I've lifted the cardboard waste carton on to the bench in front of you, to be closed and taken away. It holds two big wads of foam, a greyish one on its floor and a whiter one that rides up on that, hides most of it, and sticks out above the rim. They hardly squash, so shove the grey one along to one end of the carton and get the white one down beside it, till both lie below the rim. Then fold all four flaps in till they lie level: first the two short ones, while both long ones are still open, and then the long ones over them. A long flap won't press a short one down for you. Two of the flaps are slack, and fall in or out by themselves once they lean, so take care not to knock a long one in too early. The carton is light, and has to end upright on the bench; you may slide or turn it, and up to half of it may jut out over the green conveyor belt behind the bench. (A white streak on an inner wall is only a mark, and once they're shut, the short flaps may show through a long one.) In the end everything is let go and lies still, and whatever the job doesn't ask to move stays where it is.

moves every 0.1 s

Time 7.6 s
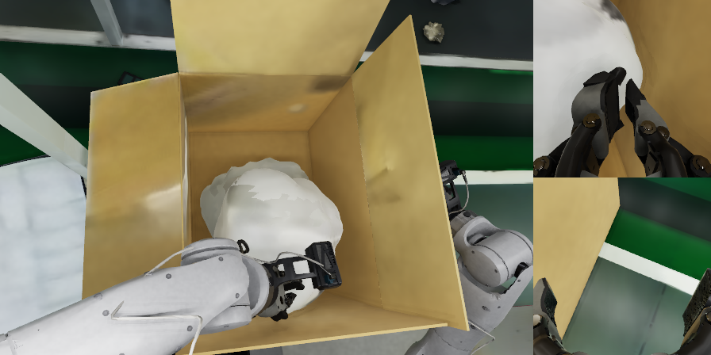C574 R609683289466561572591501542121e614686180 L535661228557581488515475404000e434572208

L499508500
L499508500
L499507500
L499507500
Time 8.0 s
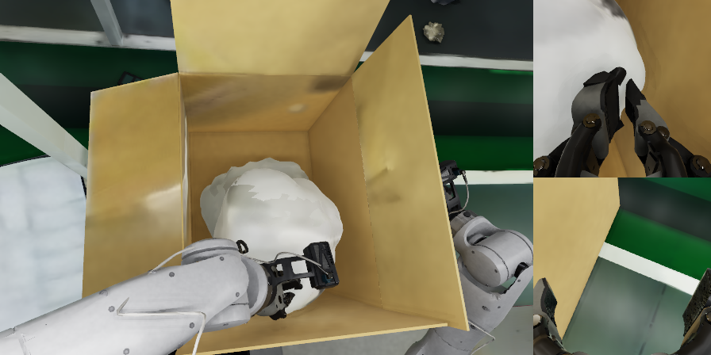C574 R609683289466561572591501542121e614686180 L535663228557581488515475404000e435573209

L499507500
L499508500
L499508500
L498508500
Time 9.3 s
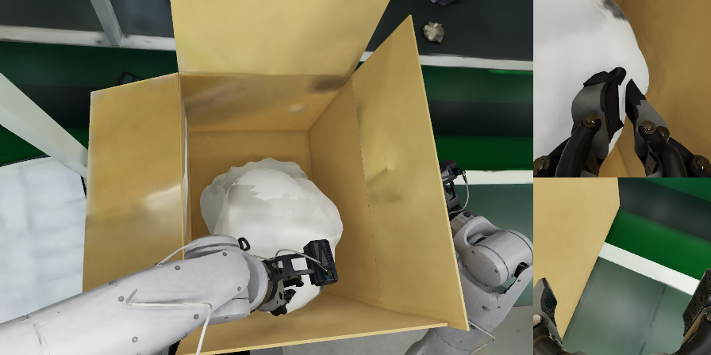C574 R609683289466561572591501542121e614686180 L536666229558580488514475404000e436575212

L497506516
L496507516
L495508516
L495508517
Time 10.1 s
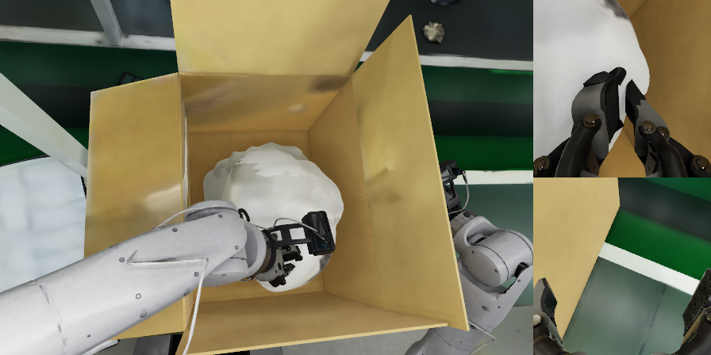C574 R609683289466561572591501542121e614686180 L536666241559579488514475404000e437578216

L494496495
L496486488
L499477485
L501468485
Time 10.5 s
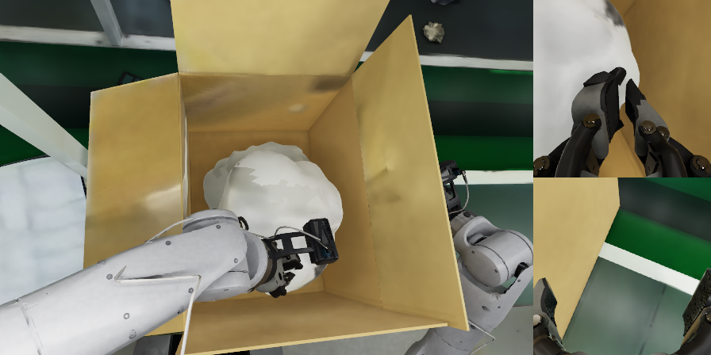C574 R609683289466561572591501542121e614686180 L535660236557581488515474405000e435576213

L501465487
L501478493
L501492498
hold
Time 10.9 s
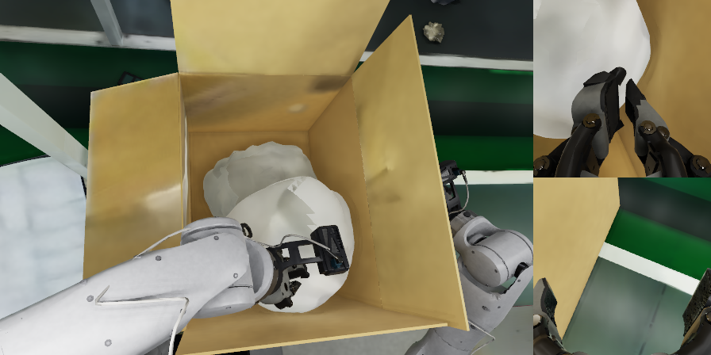C574 R609683289466561572591501542121e614686180 L535653234558581488515475404000e433573209

hold
hold
hold
hold
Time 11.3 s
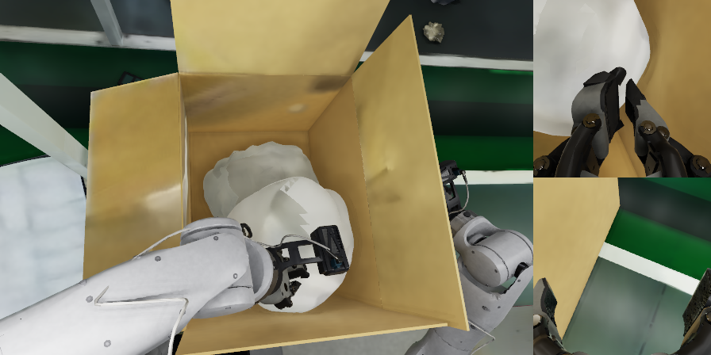C574 R609683289466561572591501542121e614686180 L535653234558581488515475404000e433573209

hold
L502503499
L504506498501500500500
L505507497
L506508496501501501500
L506508497
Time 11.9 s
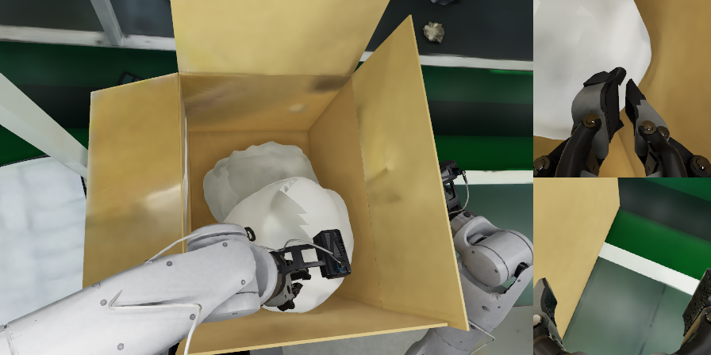C574 R609683289466561572591501542121e614686180 L537656233557582489515477404000e435573209

L507508497501500501500
L507508497
L506506497
L505507497501501501500
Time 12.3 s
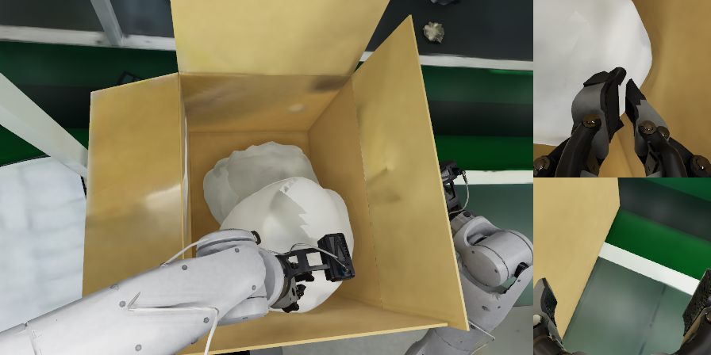C574 R609683289466561572591501542121e614686180 L539659232556582490515478404000e438573210

L506508497
L507508496
L507508497501500501500
L505506497
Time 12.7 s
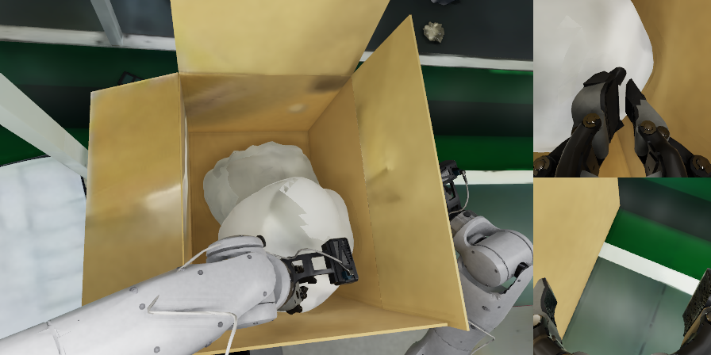C574 R609683289466561572591501542121e614686180 L541662231554583491515480403000e441573211

L506505497
L506507499501500500500
L506509498
L506508497501500501500
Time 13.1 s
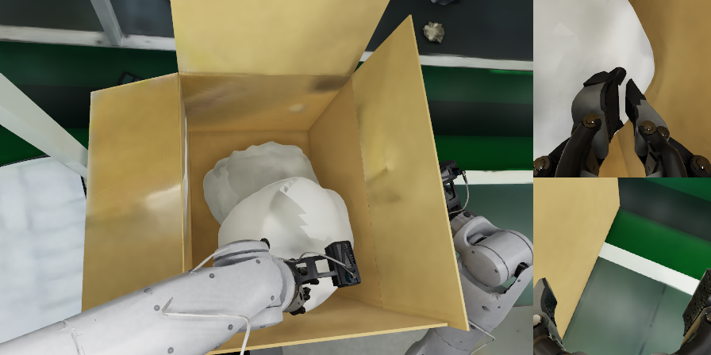C574 R609683289466561572591501542121e614686180 L543665230554584492516481403000e443574211

L505506498
L505506499
L504508502
L503510502501500500500
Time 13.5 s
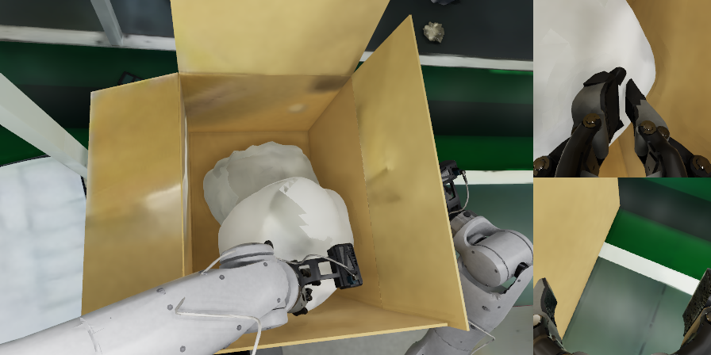C574 R609683289466561572591501542121e614686180 L544667230553584493515482403000e446575212

L503510504
L503510504
L502510505
L500510505
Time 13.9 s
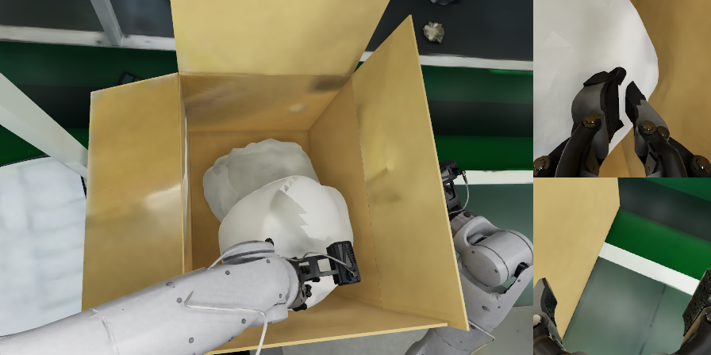C574 R609683289466561572591501542121e614686180 L545670231553584493515483403000e448576213

L500510506
L501508505
L501508504
L501508504
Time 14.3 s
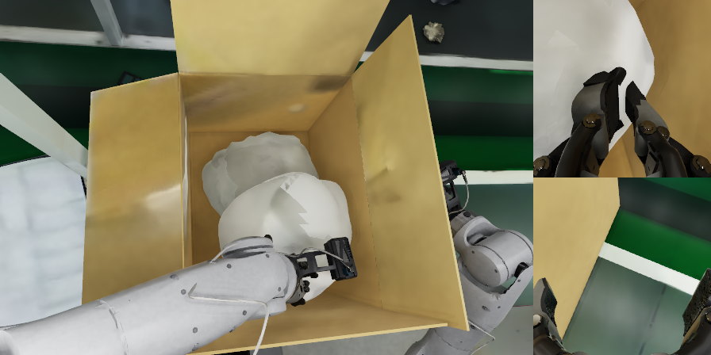C574 R609683289466561572591501542121e614686180 L545674233553584494516483403000e449577215

L501510505
L501510505
L501508504
L501508504
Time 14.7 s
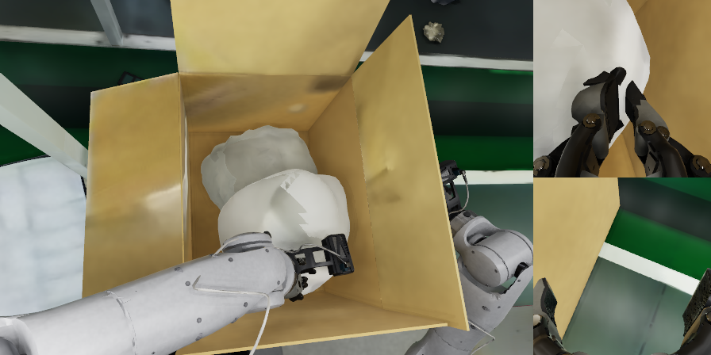C574 R609683289466561572591501542121e614686180 L545677235553584493516483403000e450579217

L501509504
L500511504
L500511504
L501508504
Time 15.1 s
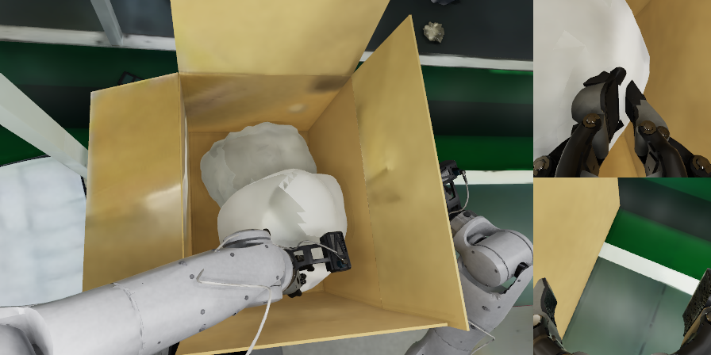C574 R609683289466561572591501542121e614686180 L545681236553584493516482403000e451581219

L500508504
L500508504
L500508503
L501507503
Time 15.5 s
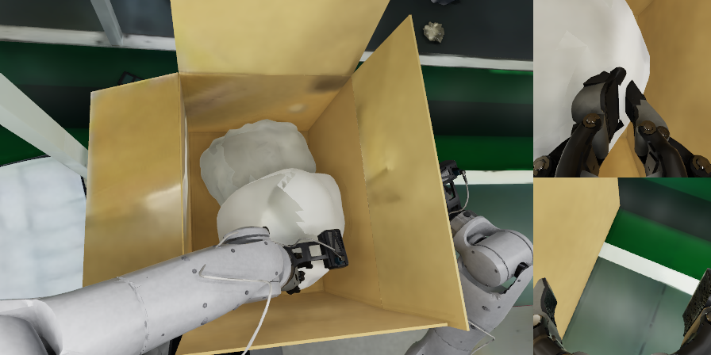C574 R609683289466561572591501542121e614686180 L546683237553584493516483403000e452583220

L501507503
L500508503
L500506502
L500504502
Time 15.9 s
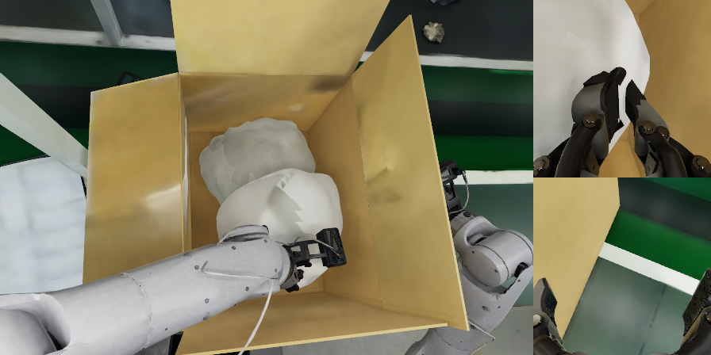C574 R609683289466561572591501542121e614686180 L545685238553584493516482403000e453584221

L501502501
hold
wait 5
L499498498
L499496496
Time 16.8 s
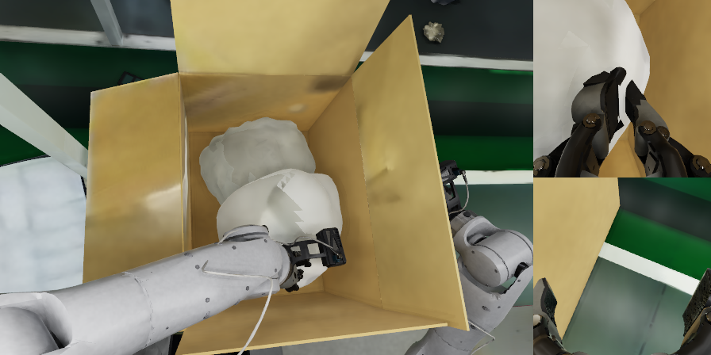C574 R609683289466561572591501542121e614686180 L545686238553584493516482403000e453584221

L498492493
L498490491
L498490489
L498490489
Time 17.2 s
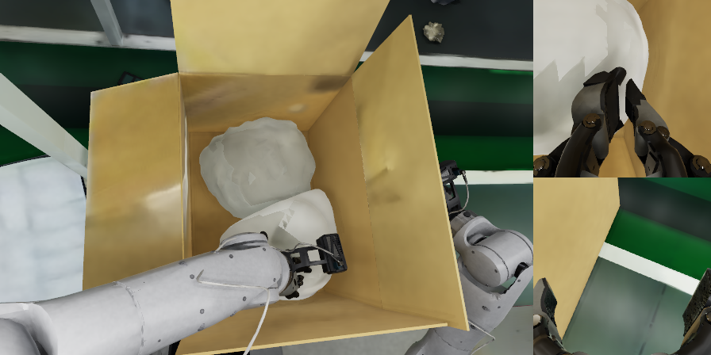C574 R609683289466561572591501542121e614686180 L545682234553584493516482403000e450581219

L493481495503502498514
L488472501506504495507
L483458505510505492506
L478451506512505490500
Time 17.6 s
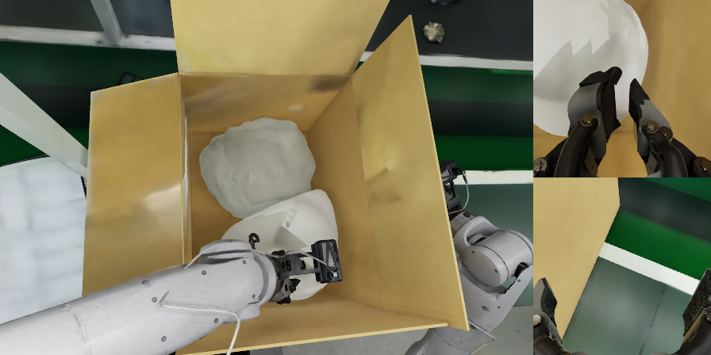C574 R609683289466561572591501542121e614686180 L539670235560580499510492401007e439576213

L472452506510505489514
L465458504507504490513
L464470504503502493524
L467478502501502495518
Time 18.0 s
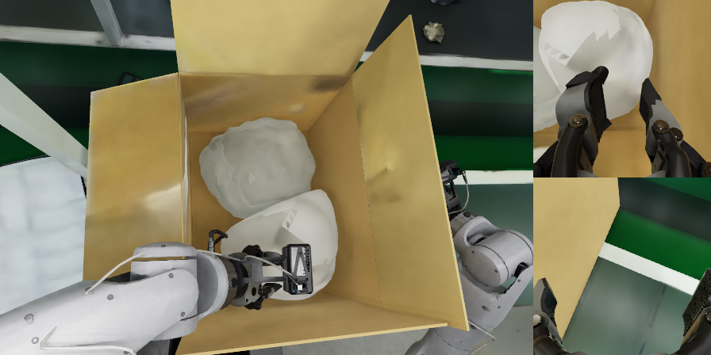C574 R609683289466561572591501542121e614686180 L525655237569572502503500400031e419574204

L468483502500502496510
L480489501500500497500
L480489501500500497517
L472486500500502496517
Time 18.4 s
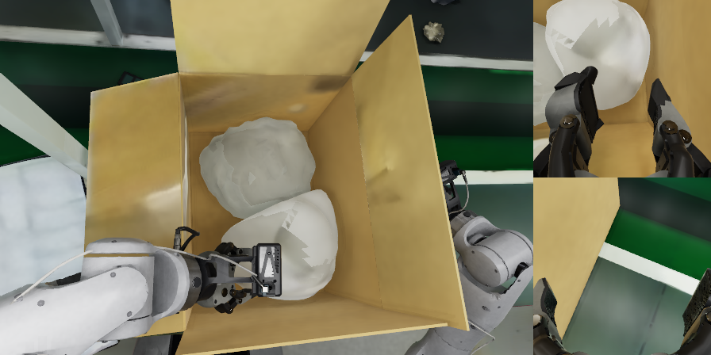C574 R609683289466561572591501542121e614686180 L517651237572570501502499400043e408577200

L468482503500501495510
L480488501500501497500
L480488501501501497517
L473485501501502496517
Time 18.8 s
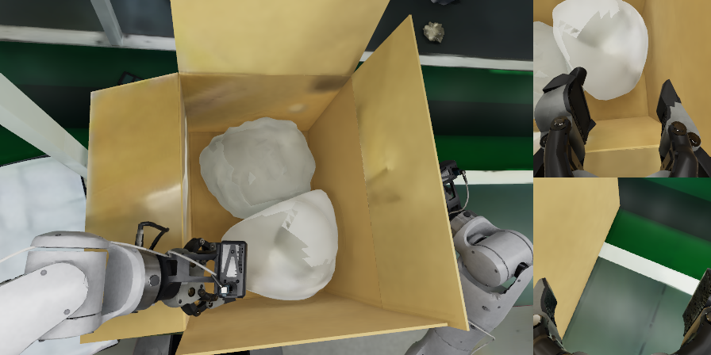C574 R609683289466561572591501542121e614686180 L505644237576565499499500400063e396583194

L468482503500501495511
L480488502500500497500
L480488500500501497523
L473485496500502496523e475526485
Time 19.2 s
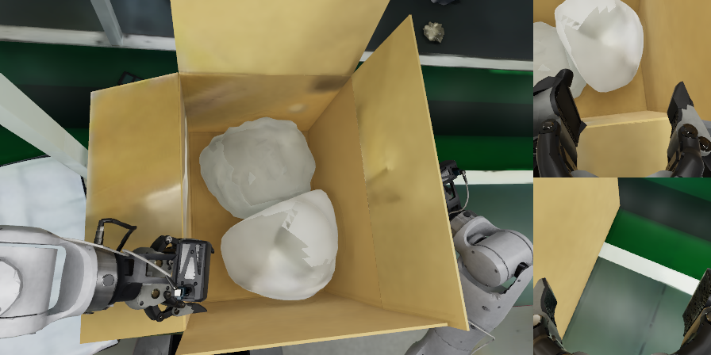C574 R609683289466561572591501542121e614686180 L494639237579561497497499400084e387590188

L469481498501501494514e472532482
L482487498501501496500
L483488494500501496528
L477486487500502495528
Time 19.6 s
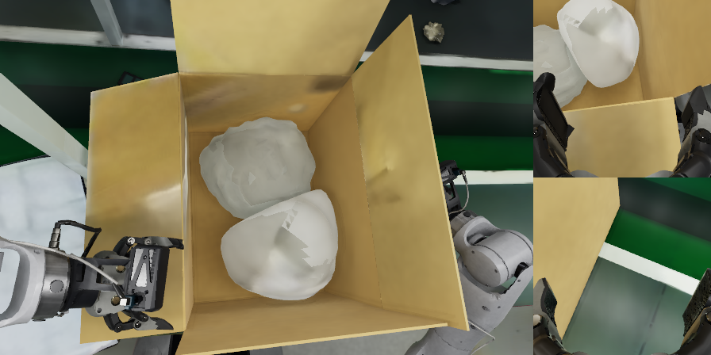C574 R609683289466561572591501542121e614686180 L486635236582557496495499400103e380598182

L476485487500501495517
L486490491500501497500
L494493488501501498500e491520494
L497496484501501498500e491523494
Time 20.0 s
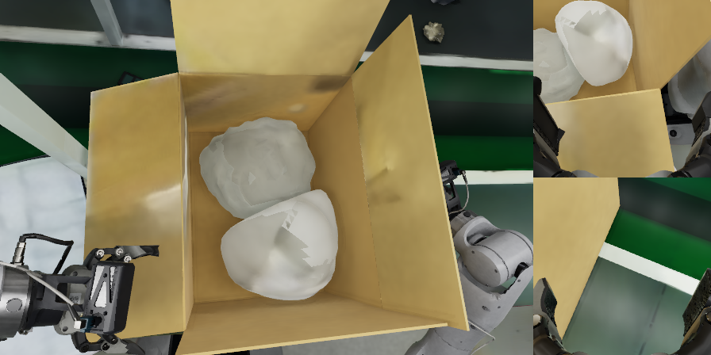C574 R609683289466561572591501542121e614686180 L480631230585553495494500400120e375608176

L499495483
L499496486500501499500
L499496489
L499498492501501499500
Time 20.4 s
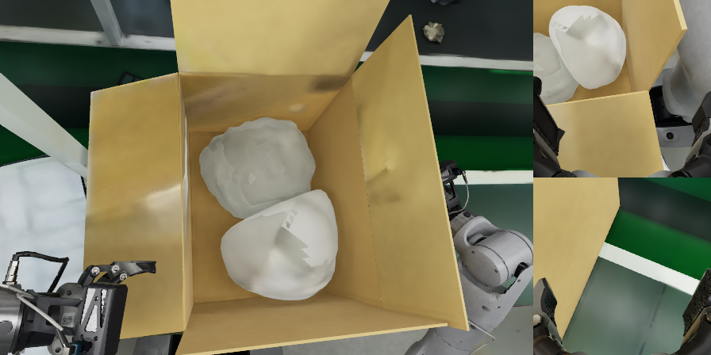C574 R609683289466561572591501542121e614686180 L479629225586551494493499400120e373614174

L500498492
L499498492
L499498493
L500498493500501499500
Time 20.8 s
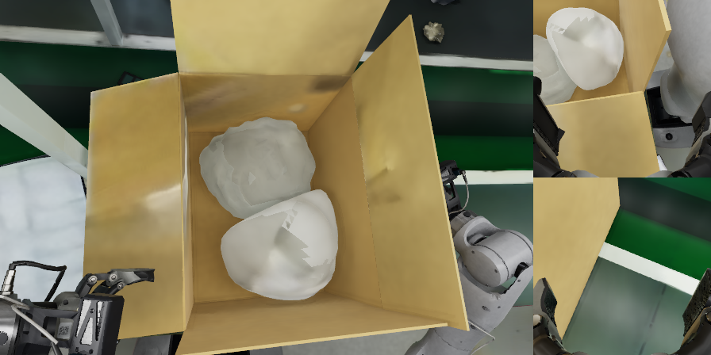C574 R609683289466561572591501542121e614686180 L479629223586551493492499400120e372616173

L500498494
L500499497
hold
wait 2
L514501500
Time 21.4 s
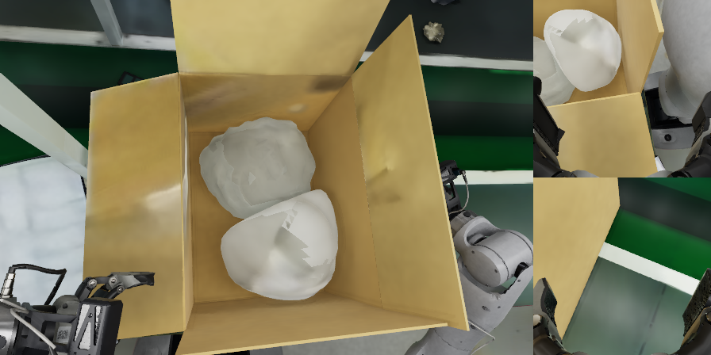C574 R609683289466561572591501542121e614686180 L480628222587550493492500400120e373616173

L528502500
L533505502501500501500
L534506506
L529506506
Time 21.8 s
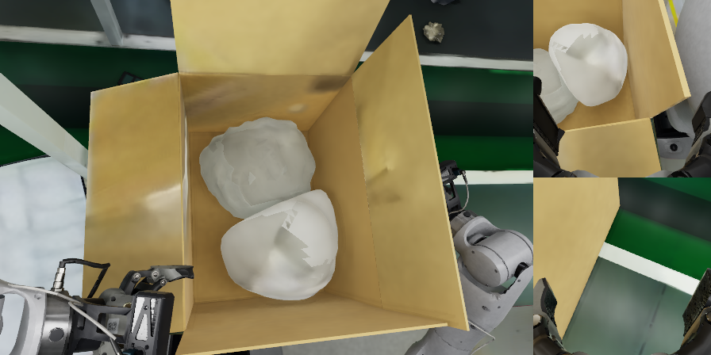C574 R609683289466561572591501542121e614686180 L493629224587550494493501400120e377603179

L515507518500498503500
L505507531500496504500
L502506535500495504500
L500510534500495504500e509495519
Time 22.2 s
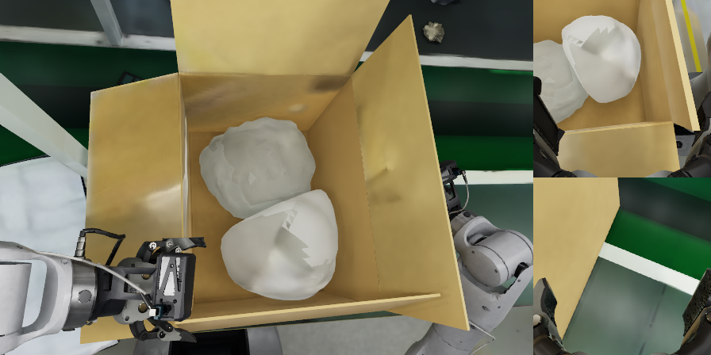C574 R609683289466561572591501542121e614686180 L495632236584554499498501400120e383595186

L499513534501495503500e507499520
L499515534500496503500
L500508520500498502500
L499510520501497502500
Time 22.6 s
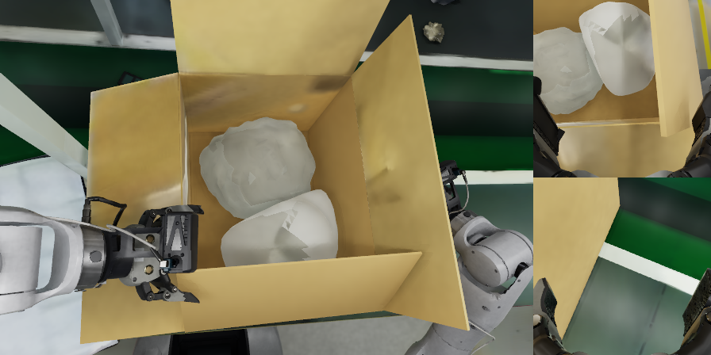C574 R609683289466561572591501542121e614686180 L495637246582557504503502400120e385594191

L499514527501495501500
L498518532501494501500
L498513520500496501500
L498508522500493500500
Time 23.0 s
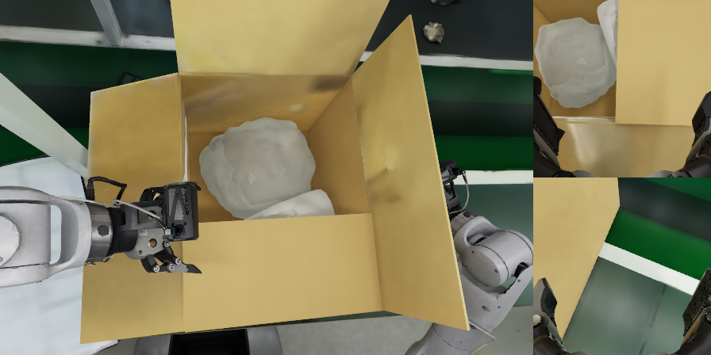C574 R609683289466561572591501542121e614686180 L494642257580559510509504401120e388594196

L498505532501489498500
L497505526501491498500e500506507
L498501525500488497500e499506504
L498495532500484495500
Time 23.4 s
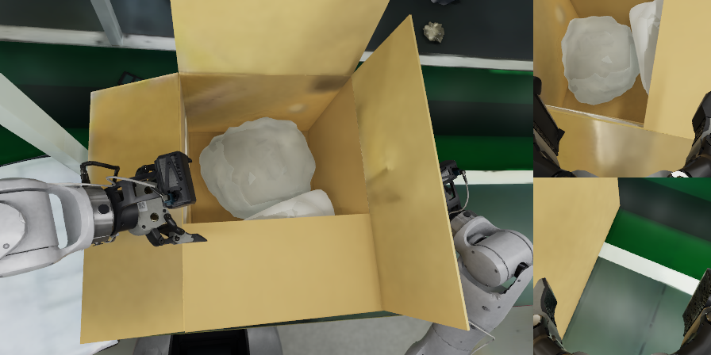C574 R609683289466561572591501542121e614686180 L493643269579556525526505404120e388595198

L499496519500491497500
L499497520501491497500
L499495530501485495500
L499497519500490497500
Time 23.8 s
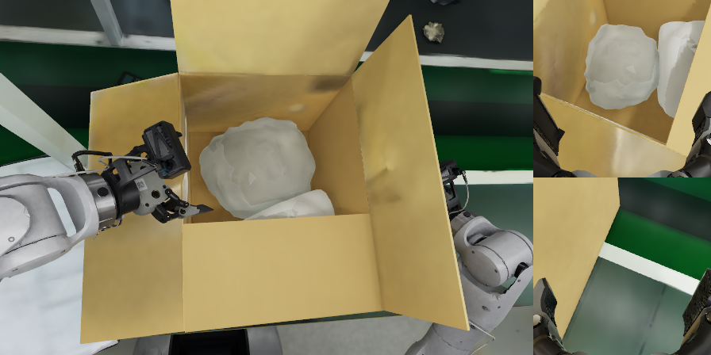C574 R609683289466561572591501542121e614686180 L492641281576550542546504411120e389595200

L500498519501491497500
L499495530501485495500
L500497519500490497500
L500497519501491497500
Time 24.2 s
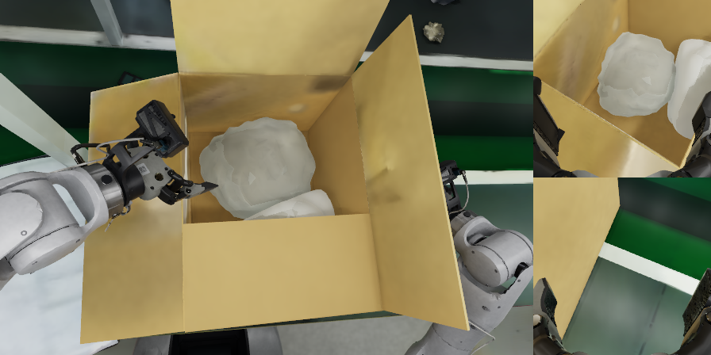C574 R609683289466561572591501542121e614686180 L491639290570546554560503420120e391594202

L498495530501485495500
L500497520500491497500
L500497519501495498500
L497495530502492498500
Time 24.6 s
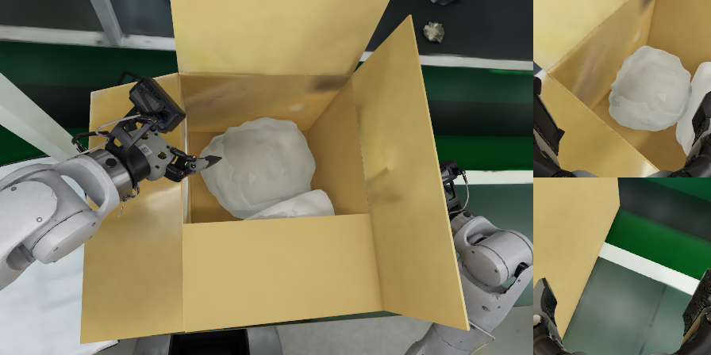C574 R609683289466561572591501542121e614686180 L490637299565542564570501428120e393594205

L497495533501491498500
L498495532502493498500
L496495534502493498500
L495496534502493498500
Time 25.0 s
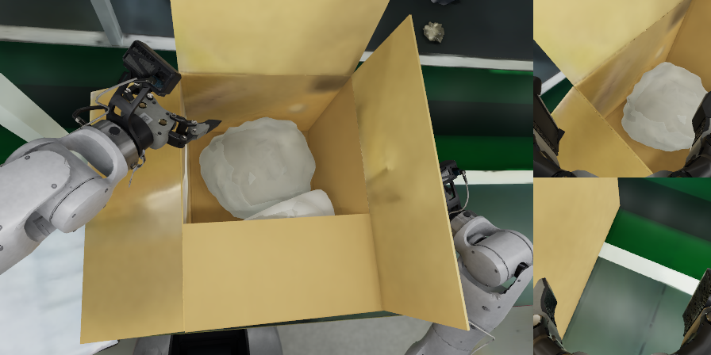C574 R609683289466561572591501542121e614686180 L488635315557538573579501438120e399594211

L498496523501495499500
L499498519501496499500
L499497518501497499500e506506510
L498498517501497499500e505506509
